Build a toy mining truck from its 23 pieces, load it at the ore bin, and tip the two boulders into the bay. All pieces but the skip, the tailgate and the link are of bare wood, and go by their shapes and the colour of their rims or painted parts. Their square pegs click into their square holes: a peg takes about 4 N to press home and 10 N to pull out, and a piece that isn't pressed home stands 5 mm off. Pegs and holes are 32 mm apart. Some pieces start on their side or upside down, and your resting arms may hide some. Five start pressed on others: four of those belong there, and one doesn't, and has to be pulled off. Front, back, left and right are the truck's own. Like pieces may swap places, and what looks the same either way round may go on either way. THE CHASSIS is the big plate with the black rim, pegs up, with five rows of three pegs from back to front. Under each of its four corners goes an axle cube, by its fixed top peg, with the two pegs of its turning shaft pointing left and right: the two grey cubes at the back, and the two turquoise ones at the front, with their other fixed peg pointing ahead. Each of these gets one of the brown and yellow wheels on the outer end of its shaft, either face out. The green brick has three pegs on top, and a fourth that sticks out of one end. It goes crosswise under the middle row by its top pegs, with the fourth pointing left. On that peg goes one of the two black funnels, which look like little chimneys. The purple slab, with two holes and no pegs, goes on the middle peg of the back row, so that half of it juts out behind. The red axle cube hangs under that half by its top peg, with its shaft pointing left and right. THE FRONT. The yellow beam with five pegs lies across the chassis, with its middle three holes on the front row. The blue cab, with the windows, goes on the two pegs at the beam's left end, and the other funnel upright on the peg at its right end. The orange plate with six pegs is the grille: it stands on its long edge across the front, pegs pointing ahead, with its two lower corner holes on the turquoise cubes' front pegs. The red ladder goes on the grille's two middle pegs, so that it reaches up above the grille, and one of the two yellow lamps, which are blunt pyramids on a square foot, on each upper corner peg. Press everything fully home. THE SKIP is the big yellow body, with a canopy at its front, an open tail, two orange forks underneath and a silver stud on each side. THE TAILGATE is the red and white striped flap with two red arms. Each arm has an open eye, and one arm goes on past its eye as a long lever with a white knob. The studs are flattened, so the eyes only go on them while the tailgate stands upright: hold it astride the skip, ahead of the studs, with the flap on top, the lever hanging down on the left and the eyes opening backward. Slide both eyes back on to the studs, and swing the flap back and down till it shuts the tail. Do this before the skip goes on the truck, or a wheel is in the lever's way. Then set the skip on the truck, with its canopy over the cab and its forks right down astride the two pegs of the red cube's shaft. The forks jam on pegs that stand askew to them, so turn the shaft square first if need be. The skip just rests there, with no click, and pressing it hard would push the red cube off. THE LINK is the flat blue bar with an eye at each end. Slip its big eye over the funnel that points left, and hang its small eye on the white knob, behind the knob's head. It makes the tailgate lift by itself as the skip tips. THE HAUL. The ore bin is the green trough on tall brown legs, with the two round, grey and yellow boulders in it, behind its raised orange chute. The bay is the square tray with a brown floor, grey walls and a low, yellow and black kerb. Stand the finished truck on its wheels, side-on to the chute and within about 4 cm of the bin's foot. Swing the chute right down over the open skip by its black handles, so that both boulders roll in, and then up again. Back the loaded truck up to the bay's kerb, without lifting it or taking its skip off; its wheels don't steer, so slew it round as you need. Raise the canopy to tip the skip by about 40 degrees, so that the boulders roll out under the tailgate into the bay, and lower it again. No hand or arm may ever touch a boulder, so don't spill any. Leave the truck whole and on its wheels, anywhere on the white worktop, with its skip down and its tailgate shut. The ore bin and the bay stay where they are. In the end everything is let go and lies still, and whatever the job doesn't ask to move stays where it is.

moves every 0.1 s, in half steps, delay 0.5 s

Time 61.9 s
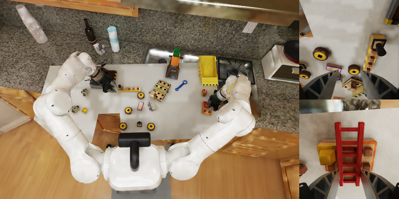C561 R600756382479598505479501402031e585651315 L449736399550587500495503600036e407650325

hold
hold
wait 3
R500502500499498502514
R500502500499498502512
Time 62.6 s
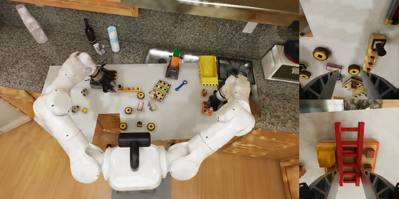C561 R600757382479598506479501402031e585652315 L449736399550587500495503600036e407650325

R500500500500500500510
R499496502
R499496502
hold
R510462498
R517428497
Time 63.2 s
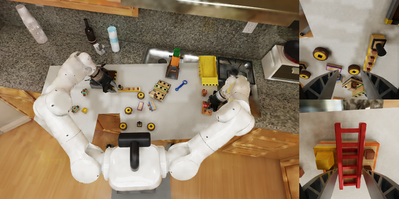C561 R600758382478597505480500402041e585652316 L449736399550587500495503600036e407650325

R515442505500500487500
R509480504496500476500
R498504499492500471481
R499508497493500470481
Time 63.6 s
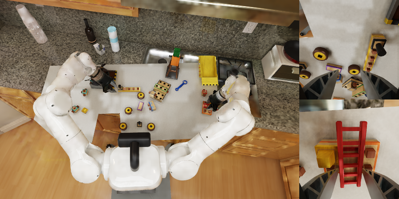C561 R600757382478597505480500402042e584651315 L449736399550587500495503600036e407650325

R497506496495500482489
R498504495
hold
hold
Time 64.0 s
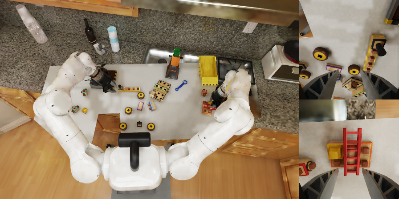C561 R602748383489599503479501402038e580646315 L449736399550587500495503600036e407650325

hold
R501510498503502499500
R501518498504502496500
R498520495
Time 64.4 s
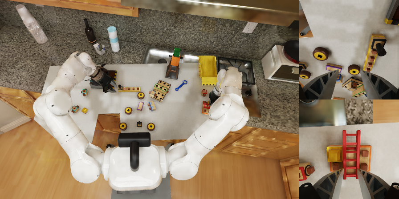C561 R602749382500600500480500402024e575643316 L449736399550587500495503600036e407650325

R497518496
R501516498
R499518497
R498516495
R498514495
R497512492497500501500
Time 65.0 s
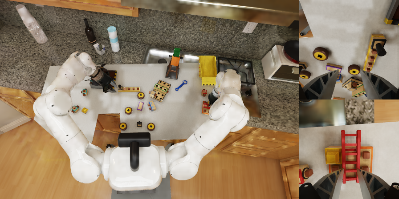C561 R602752382502600502478503402024e574643316 L449736399550587500495503600036e407650325

R498514490
R498516490
R499516488496502503500
R497516487
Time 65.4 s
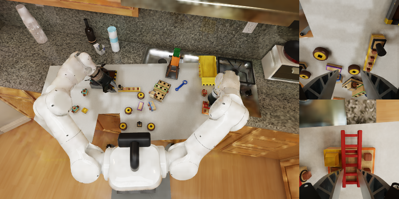C561 R602754382502600503479503402024e575643317 L449736399550587500495503600036e407650325

R496514489
R497510492
R498506495497500501500
R499504497
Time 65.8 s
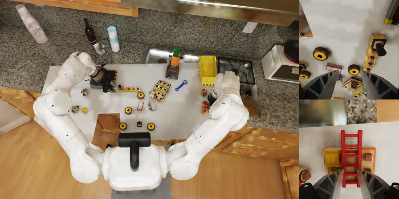C561 R602755383502600503478503402024e575643317 L449736399550587500495503600036e407650325

R499502497500500500500
R499478497
R497454496
R498464499
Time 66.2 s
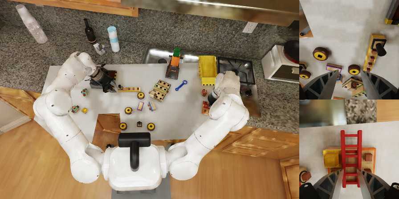C561 R603755383502600503478503403024e575644317 L449736399550587500495503600036e407650325

R501486503
hold
hold
hold
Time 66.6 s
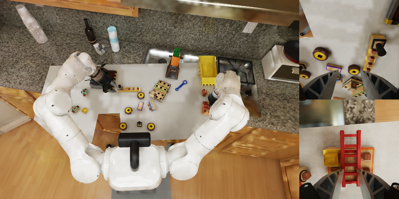C561 R602753382502600502478502403024e575643316 L449736399550587500495503600036e407650325

R498500499497498501500
R497500501496496503500
hold
hold
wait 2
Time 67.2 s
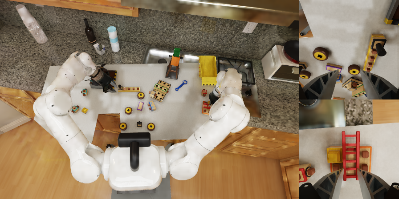C561 R603749382502600502478502402024e574642315 L449736399550587500495503600036e407650325

hold
hold
hold
hold
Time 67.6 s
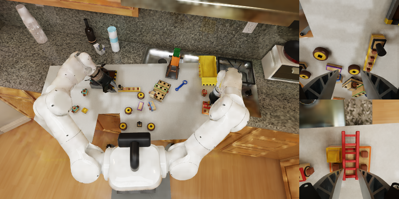C561 R602749382501600501479501402024e574642316 L449736399550587500495503600036e407650325

R500508500501502498500
R498516499504502497500
R500520496
R503518495
R503516499
R502518496
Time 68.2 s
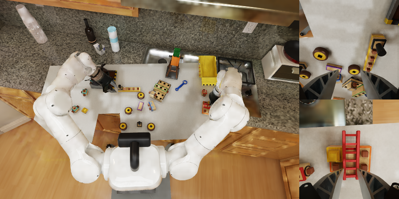C561 R602750382501600501479501402024e574642316 L449736399550587500495503600036e407650325

R503514495
R501512494
R500512491
R500514491497502501500
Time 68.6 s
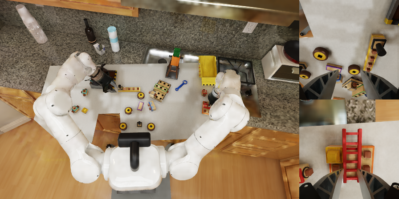C561 R602753382502600503479503402024e575642316 L449736399550587500495503600036e407650325

R501514489
R499516488
R499514488
R499514488
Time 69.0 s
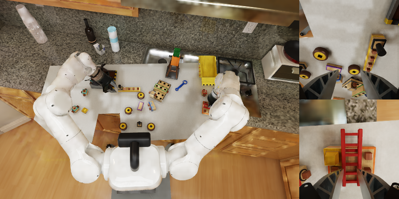C561 R602755382502600503479504402024e575643316 L449736399550587500495503600036e407650325

R500510491
R501506494
R500502496498500499500
R501500498
R500478496
R500454496
R503464499
R503484504
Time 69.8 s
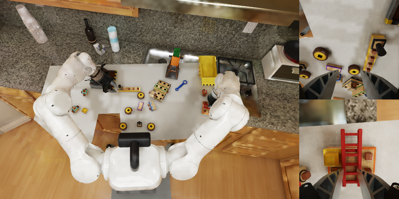C561 R602755382502600503478503402024e575643316 L449736399550587500495503600036e407650325

hold
hold
hold
R503500499500500500477
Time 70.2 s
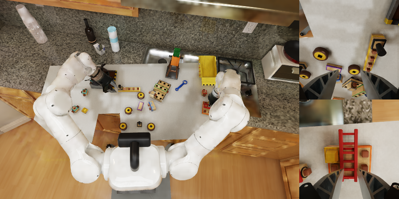C561 R602751382502600502478503402024e574642315 L449736399550587500495503600036e407650325

R503500499500500500477
R501500498500500500489
hold
R500500500
hold
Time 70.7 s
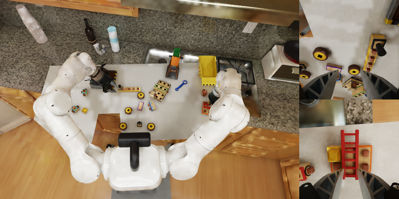C561 R602750382502600502478503402018e574641315 L449736399550587500495503600036e407650325

R500508500
R500516500496498503500
R501522498496498504500
R502522501496498503500
R501518503
R499516502
R499516502
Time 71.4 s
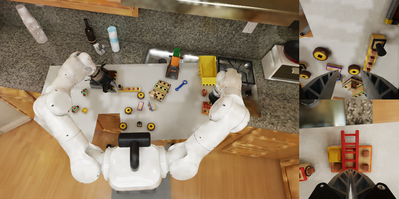C561 R602750382502600502478502402000e574642315 L449736399550587500495503600036e407650325

R499516502
R499516497
R497514496
R498512495497500501500
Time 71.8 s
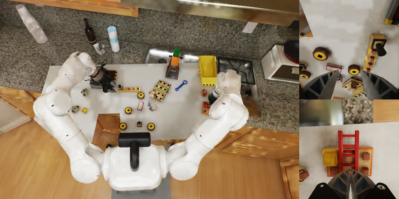C561 R602754381500600500479500402000e575644317 L449736399550587500495503600036e407650325

R498512495
R499514493
R497514492
R497516492496500503500
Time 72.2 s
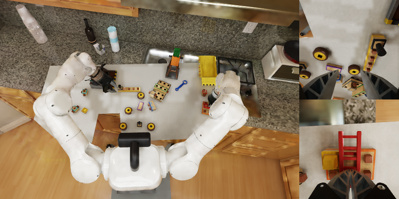C561 R602756382500600500480500402000e576645318 L449736399550587500495503600036e407650325

R498516490
R497512492
R497512492
R497510492
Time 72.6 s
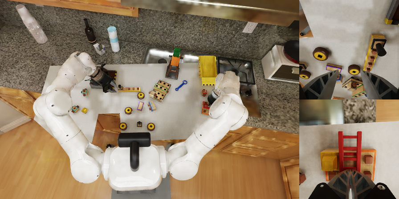C561 R602757382500600500480500402000e576645319 L449736399550587500495503600036e407650325

R497510492
R497512492
R497512492
R497510492
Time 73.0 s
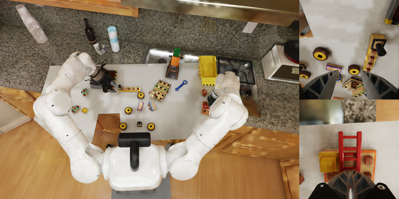C561 R602758381499600499480499402000e576646319 L449736399550587500495503600036e407650325

R497510492
R497512492
R497512492
R497510492
R497510492
R497512492
R497512492
R497510492
R498506495
R498502499500500500500
R499494502
R498488504
R501460503
R502434505
R503452508
R500484504
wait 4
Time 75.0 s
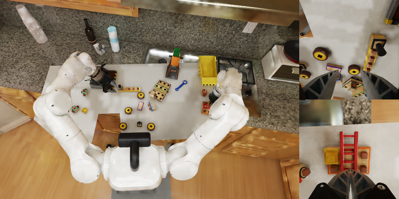C561 R602750382499600499480499402000e575644317 L449736399550587500495503600036e407650325

R478468500
R455434500501500503500
R439444506504500504500
R430474501
R428490498500500504500
R426492501502500505540
R428496502502500505540
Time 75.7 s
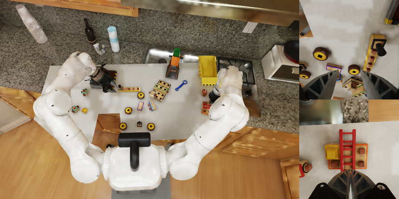C561 R600745381499600499479499402000e574641315 L449736399550587500495503600036e407650325

R427496500502498505540
R427498500502500505540
R426500501500500504540
R426502501501500503529
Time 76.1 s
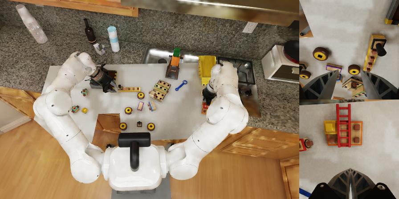C561 R586739381496600500479500402005e569636311 L449736399550587500495503600036e407650325

R428502502503500504512
R425502499502498505500
R428502500
R428504500500500504500e471490504
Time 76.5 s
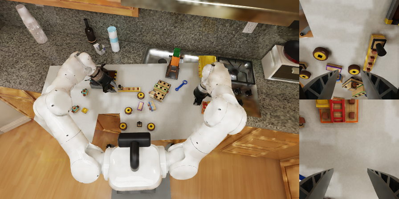C561 R571738381492600501478500402066e565633309 L449736399550587500495503600036e407650325

R427504500
R429506499501500503500
R428508498502498505500
R428508498
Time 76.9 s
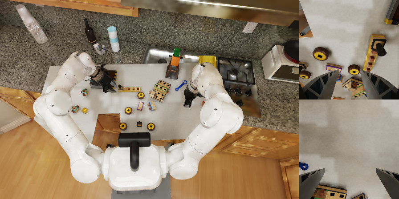C561 R557739382489599502478500402086e561631309 L449736399550587500495503600036e407650325

R429508499500500504500
R427508500
R428510498500500504500
R427510500
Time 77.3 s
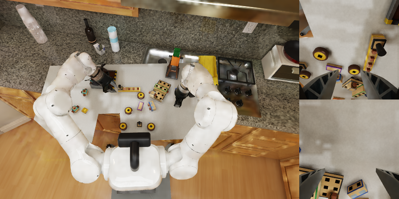C561 R542739382486599503478500402086e556630309 L449736399550587500495503600036e407650325

R430512497500500504500
R428514498
R429514499500500504500
R429518499
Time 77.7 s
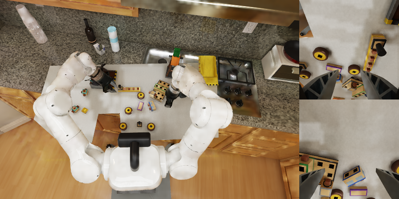C561 R530740382484599504477500403086e552629310 L449736399550587500495503600036e407650325

R432520498500500504500
R436518498
R460512500501500503500
R470516501
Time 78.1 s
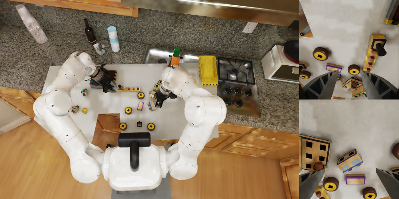C561 R513742382480598505477500403086e547629313 L449736399550587500495503600036e407650325

R473522500
R473524496499498502500
R479520498e504510515
R482516500
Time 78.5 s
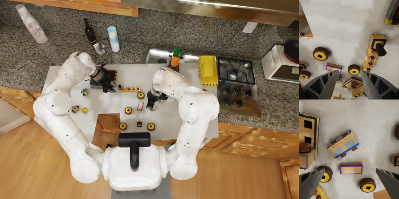C561 R500745381477597505477499403086e543630316 L449736399550587500495503600036e407650325

R485512499501500503500
R487510503
R487512498
R487512498
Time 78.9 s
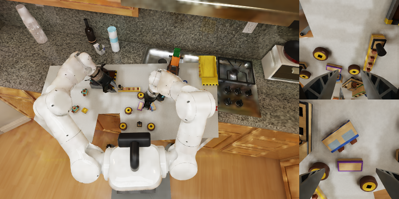C561 R495749382476597505477500403086e541632318 L449736399550587500495503600036e407650325

R487508498
R491504500
R496502500
hold
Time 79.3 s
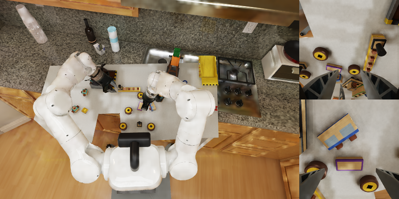C561 R493751382475597506477500403086e541633320 L449736399550587500495503600036e407650325

hold
hold
hold
hold
